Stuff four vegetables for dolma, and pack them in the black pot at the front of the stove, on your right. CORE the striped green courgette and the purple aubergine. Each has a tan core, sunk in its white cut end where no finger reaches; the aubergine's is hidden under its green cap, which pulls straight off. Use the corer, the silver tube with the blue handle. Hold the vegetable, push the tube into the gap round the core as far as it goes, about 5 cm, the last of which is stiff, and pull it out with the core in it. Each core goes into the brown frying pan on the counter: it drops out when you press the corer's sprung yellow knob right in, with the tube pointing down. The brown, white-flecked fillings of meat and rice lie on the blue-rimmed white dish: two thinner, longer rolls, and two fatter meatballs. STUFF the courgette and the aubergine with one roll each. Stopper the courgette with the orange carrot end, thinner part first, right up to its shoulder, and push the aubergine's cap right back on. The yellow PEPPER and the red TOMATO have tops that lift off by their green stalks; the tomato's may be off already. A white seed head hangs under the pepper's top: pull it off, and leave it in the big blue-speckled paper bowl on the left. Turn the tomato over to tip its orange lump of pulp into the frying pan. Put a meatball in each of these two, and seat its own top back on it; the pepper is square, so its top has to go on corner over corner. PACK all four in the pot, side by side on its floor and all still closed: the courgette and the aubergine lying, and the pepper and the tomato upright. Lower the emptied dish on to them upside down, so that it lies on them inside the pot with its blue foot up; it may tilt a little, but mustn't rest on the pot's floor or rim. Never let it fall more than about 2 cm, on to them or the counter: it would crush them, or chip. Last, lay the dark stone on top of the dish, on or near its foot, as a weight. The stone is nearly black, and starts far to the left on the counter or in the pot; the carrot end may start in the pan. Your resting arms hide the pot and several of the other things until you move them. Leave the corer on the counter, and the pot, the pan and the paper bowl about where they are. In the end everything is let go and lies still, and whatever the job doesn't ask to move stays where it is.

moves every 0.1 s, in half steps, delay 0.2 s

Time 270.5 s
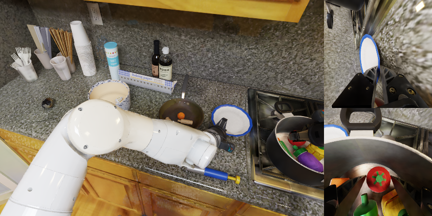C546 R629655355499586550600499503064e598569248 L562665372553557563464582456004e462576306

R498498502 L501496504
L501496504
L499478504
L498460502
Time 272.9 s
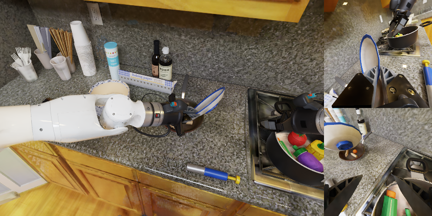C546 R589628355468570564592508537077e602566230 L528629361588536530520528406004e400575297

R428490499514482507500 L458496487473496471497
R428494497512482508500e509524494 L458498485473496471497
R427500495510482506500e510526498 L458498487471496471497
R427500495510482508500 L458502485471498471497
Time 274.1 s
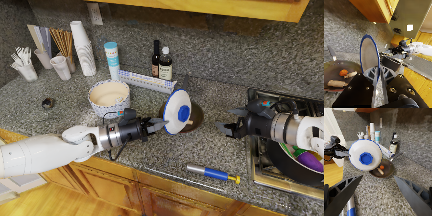C546 R546623356438547563572503569077e604572232 L503630354596496527522457412004e383592284

R437504493508484507500 L470510492482498483497
R442504496507486505500 L478506494487498488497
R448502497507488505500 L485506497492498492497
R469502499502492502500 L491500498497500495497
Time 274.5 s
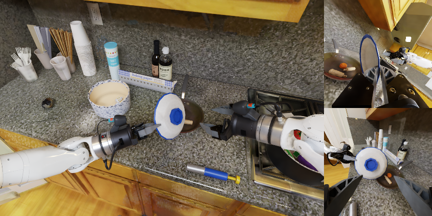C546 R533622355429539558564500577077e604574236 L496632352595487530517443420004e381595282

R475506499500494502500 L496500501
R474502504505494503500
R476504503
R483508506 L500496500
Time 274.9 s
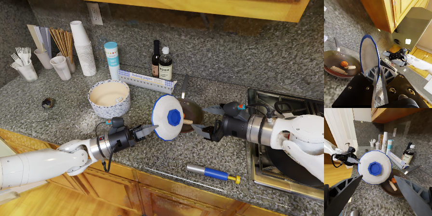C546 R526622355425535555559499581077e603574240 L495633352594485530516440421004e381596282

R485506505 L500496500
R484508503500496500500 L500496500
R486506503
R489506506e500512510
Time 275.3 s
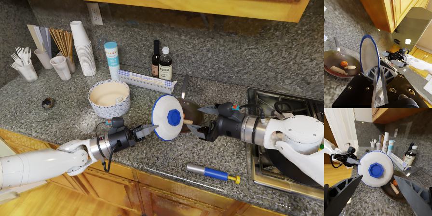C546 R523624356424535555558498582077e602574242 L495633352594485530516440421004e381596282

R490506508e500512508
R495506505
R500506502
hold
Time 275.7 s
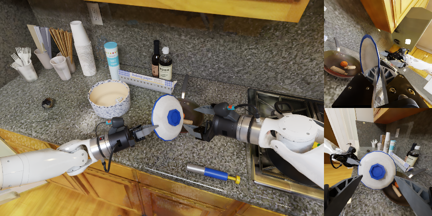C546 R520625357423535554557498582077e602576244 L495633352594485530516440421004e381596282

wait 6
R497502503497502505500
R491504506493506508500
R486510509490510510500
R479512507486510513500
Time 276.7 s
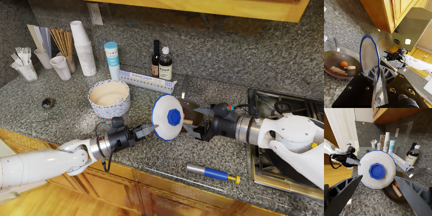C546 R520625358423534555558500581077e602576245 L495632352594485530516440421004e381596282

R477514505483510516500
R477514507483510516500
R475516507485510514500
R475516507485510514500
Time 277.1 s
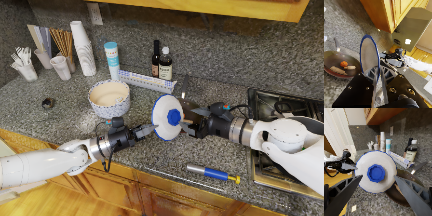C546 R517627360425532558564514576077e601577247 L495632352594484530516440421004e381596282

R475514506485508514500
R477516505486508513500
R484510501493504508500
R486510501
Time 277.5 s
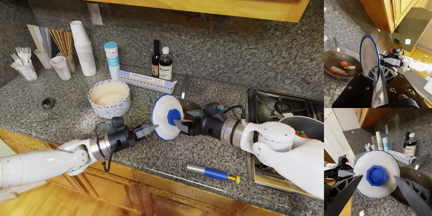C546 R513630363426531560568528568077e600579250 L495632352594484530516440421004e381596282

R487508505
R487510507497500503500
R489508506
R489506506
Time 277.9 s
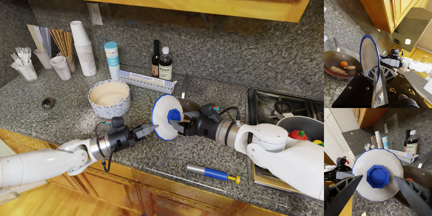C546 R510632363426530560567531567077e599580252 L495632352594484530516440421004e381596282

R489506506e497512507
R491508506e499512506
R494508501500502500460
R498504500500502500460
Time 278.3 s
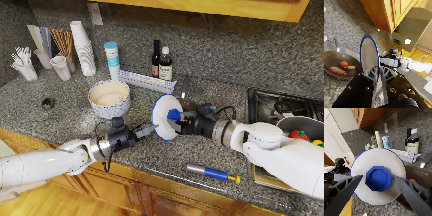C546 R508633365426530560567532567077e598581254 L495632352594484530516440421004e381596282

R498500498500500500460
R502502500500500500460
R502502500500500500460
R502502500498500500460
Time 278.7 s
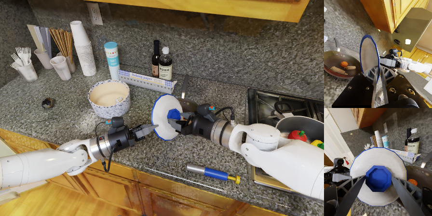C546 R508633365426530561568531567060e598582255 L495632352594484531516440421004e381596282

hold
hold
hold
hold
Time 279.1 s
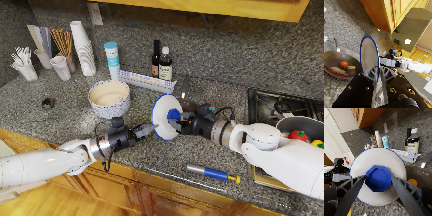C546 R508633365426530560567532567060e598582255 L495632352594484531516440421004e381596282

L500500500500500500523
L500500500500500500523
L500502502498498500515
hold
L498504500
L497504503
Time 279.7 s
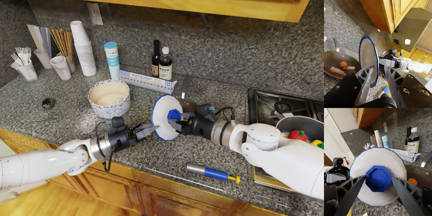C546 R508633365426530560568532566060e598582255 L495632351594484530515440421025e381596282

L497504503
L481508498
L465510491
L446516489498498502500
L434518490497496505500
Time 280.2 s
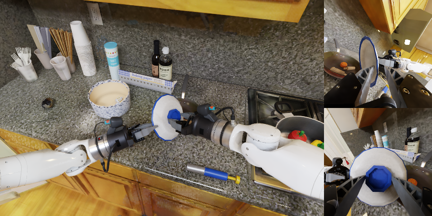C546 R508633365426530560568532566060e598582255 L493632351594484531515440421025e380596280

R512488497499500496490 L429518503494490510540
R525476494497502495490 L431516513492486512540
R539456491498502492490 L441512519492484512535
R549446489495502489490 L445510522492484512516
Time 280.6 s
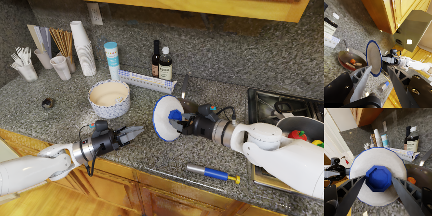C546 R510633364427532560568532566060e599581253 L480634350593489535522440423050e374596270

R543448493498502490490 L459506519492488510506
R544446495498502492490 L452506525492486510500
R548454487495502489490 L442508527491482514500
R559450491495504489490 L433508531491478514500
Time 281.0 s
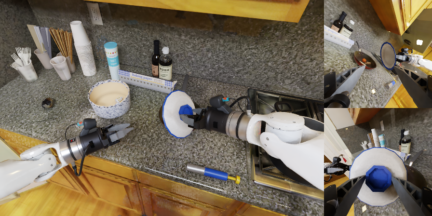C546 R519625362431540560572530563060e601576247 L469636354589499545534438430075e371596260

R564452492495504489490e509494467 L435504531493480514500
R568458493497504486490e508498472 L435508531491480516500
R566456492497504486490 L435506531491480514500
R565462490495504487490 L437506530491480514500
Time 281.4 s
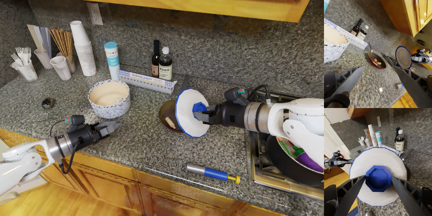C546 R531619359436550558575527560060e602573240 L456638360581512557551438440075e369598250

R566464492495504487490 L435508531491480516500
R572474491495504485490 L435506531491482516500
R572478491495504485490 L433506531491480514500
R571482489493506485490 L431508531491478514500
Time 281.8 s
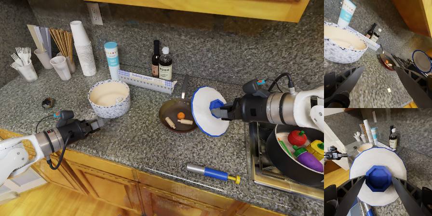C546 R544613356442559556579523557060e603571236 L443640367571524566565441452075e368599244

R571486489493506485490 L431510529491480516500
R571490489495504485490 L431508529491480516500
R571492489493504485490 L429508532491478514500
R571494487493504485490 L431508531489480515500
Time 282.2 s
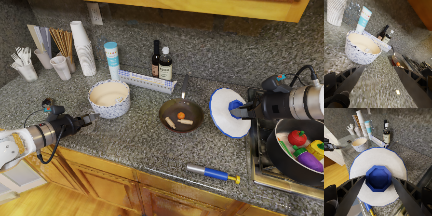C546 R559612353451568554583517553060e602568234 L430642373557536573577446466075e368599243

R571494489493504485490 L431510529489480517500
R571494489493506485490 L431506531491480516500
R571494489492506483490 L433510529491480514500
R571496487492504483490 L431508529491480514500
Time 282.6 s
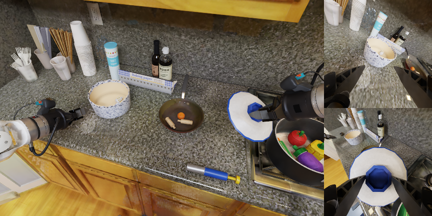C546 R575612350461577551586511550060e601565234 L414643380539549578588455484075e368599245

R571496487491504486490 L431510529489480517500
R571500487491504486490 L431510529489480517500
R571502489492504483490 L433510529491480514500
R571506487492506483490 L428510528491480514500
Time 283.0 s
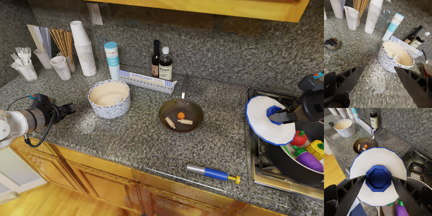C546 R588612347469583546588506547060e599562235 L402645385524556579593464498075e369598250

R571506487493506485490 L430510527489480517500
R569510487493504485490 L428510528489478517500
R567512487491504486490 L430510527491480514500
R559514487491504488490e485486518 L430512526489480515500
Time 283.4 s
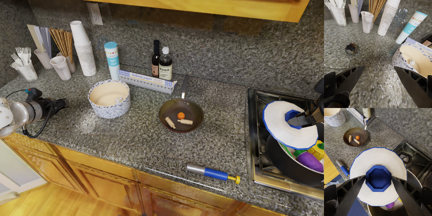C546 R604614343481589542590498544060e597559238 L387646392504564577596476515075e370595258

R555518488491504488490 L429516524487480517500
R549514489494504489490 L436514524489482515500
R545512492494504489490 L435514520490482512500
R541516489494502491490 L438516516490482512500
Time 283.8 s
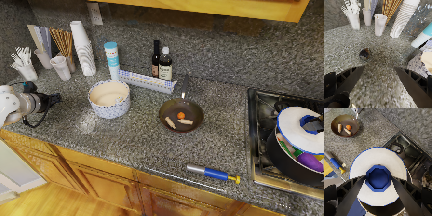C546 R614617341488592538590494543060e595557240 L376647397489568573595486527075e373592266

R533514493494502493490 L445516512490484512500
R520510496497502495490 L466512505493490508500
R516508497 L470514504495492505500
R515506495497502497490 L468518505495492507500
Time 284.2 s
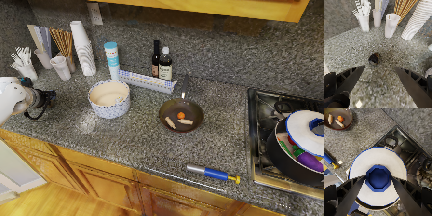C546 R622619340494594535590490542060e595558242 L366648402476570568593495538075e376590274

R517506494 L472516504495492507500
R512506497 L478520503495494503500
R508504498497500497490 L484520501
R508502498 L485520499e503510505
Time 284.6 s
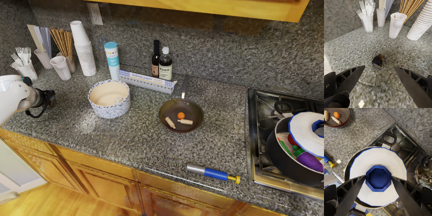C546 R624621339496594534590489541060e595558243 L362650404471570565591499542075e378589277

R504502499 L487518499
R504502499 L492518502
Re494490501 L492518502
Re492490502 L492514500
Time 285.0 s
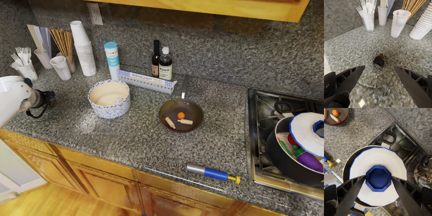C546 R625621339497594533590489542060e594558243 L361652404471571564591499542075e379590279

R504496499 L493510497
R502494502 L493508495
R500496502 L493508495
L493508495
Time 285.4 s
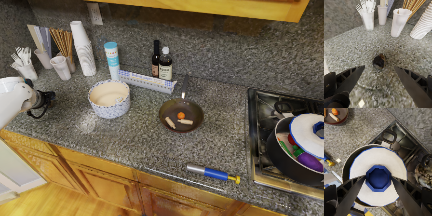C546 R625622339497594533590489542060e594557244 L360653405471571564591499542075e380590280

L493506495
L493506495
L493506495
L493506495
L495506495
L495506497
L497504497
L497504497
L500504498
L500504498
L498504498
L498502498
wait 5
R500514500 L498506500500506502500
R500528500 L497510503500512502500
R496550499 L491518504498518500500
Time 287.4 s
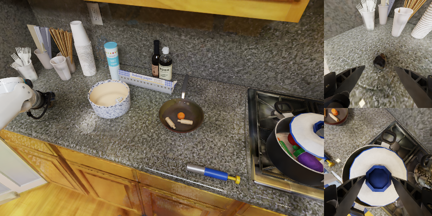C546 R626622339498594533590488541060e594557243 L360654405471570565591500541075e380591280

R494564501500500502490 L487522507498524500500
R493566497 L485524507500526500500
R495564497 L483524506500526500500
R494548499 L483526508498524500500
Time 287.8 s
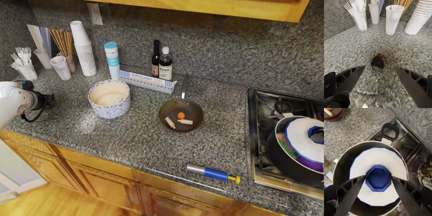C546 R626630339498594534590487541060e596560242 L359657407481570569596500526075e379591280

R493538497 L485526514498520502500
R494526499 L487530523500510502500
R496522499 L488536527
R496512501500498502516 L493530524
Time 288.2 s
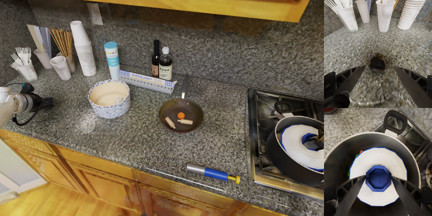C546 R626639339498594534591488541060e598563241 L357662410493571571600500510075e382592283

R496508501500498500516 L493522516
R498508498500500500513 L491510506500500500460
R497506497 L496504501500500500460
R498504498 L496500501500500500460
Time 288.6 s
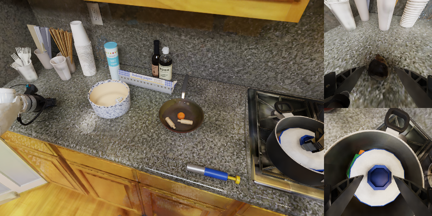C546 R626641339498594534590487541074e598563241 L357667415493571570600501509068e387595290

R496502501 L500500500500500500460
R496502501 L500500500500500500460
R496502499 L500500500500500500460
R496502499 L502484500
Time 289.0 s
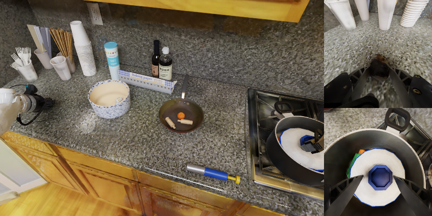C546 R626641339498594534590487541074e599564241 L356667415493571570600501509043e388595290

L502466500
L518446498
L535436492
L538450498
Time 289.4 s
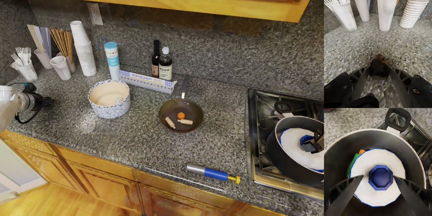C546 R625641339498594534590488541074e599564241 L356663413492572569599502510043e386593288

L549458498503506497490
L556464486502506500490
L564458484502506500490
L575458486503506497490
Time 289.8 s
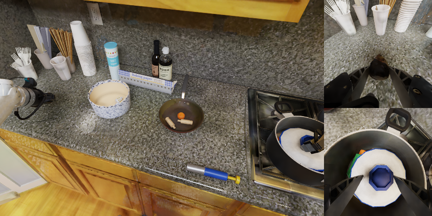C546 R625641339497594534590488541074e599564241 L363656411493572569600502509043e382590283

L572458484503506497490
L568460481502506498490
L570460483502506500490
L572462482504506499490
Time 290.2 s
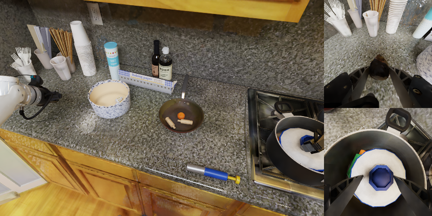C546 R625641339497594534590488541074e599564241 L375650406495572569600501506043e378589277

L570466483503506497490
L570470481
L571472480502506500490
L571474480502508500490
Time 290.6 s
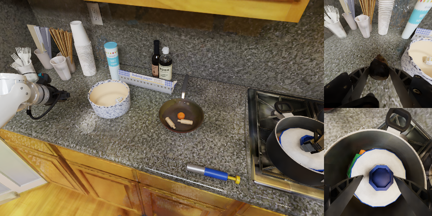C546 R625641339497594534590488541074e599564241 L388644402497572570600501504043e376589273

L567478479
L571482478502504500490
L571482478504506499490
L571484478504506499490
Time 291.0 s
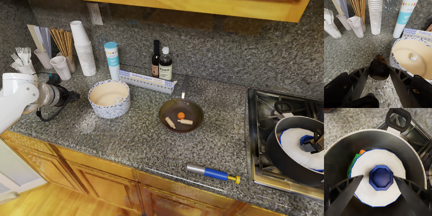C546 R625641339497594534590488541074e599564241 L401641397499572570600501501043e375589272

L571488478
L571490478502506500490
L573490478502508500490
L571490478
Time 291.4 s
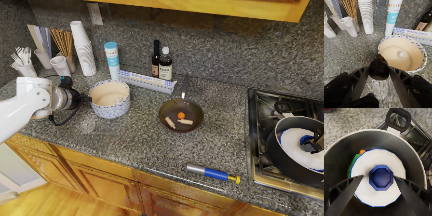C546 R625641339497594534590488541074e599564241 L415641392501572570600501498043e376589273

L571490478502504500490
L571492478502506500490
L573492476502506500490
L571494476
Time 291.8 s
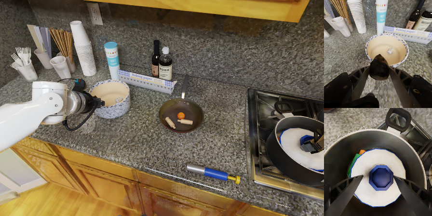C546 R625641339497594534590488541074e599564241 L430640387503571570600501495043e377587276

L571494476502506500490
L570496474502506500490
L568496475502506498490e517478523
L570496474e522476524
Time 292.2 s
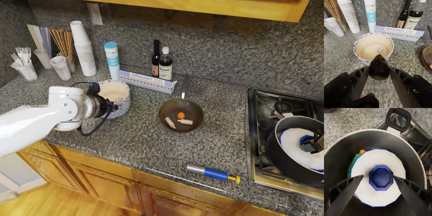C546 R625641339497594534590488541074e599564241 L443640382505571570600501492043e380585280

L567494477500504500490
L569496477500506500490
L567494477502506500490
L570496474
